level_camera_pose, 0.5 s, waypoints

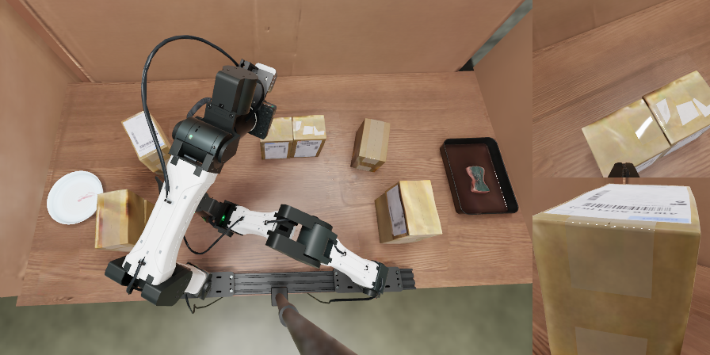R -286 752 284, -69 2 73, 73 0 69, 93. L -16 530 350, 34 64 69, 90 0 -44, 0. Camera 908, -1 95 32, 100 1 0
R429688321431502573573500569093 L496633338534564569590500456000

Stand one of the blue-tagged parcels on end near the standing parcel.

R418688330437502578578499563094
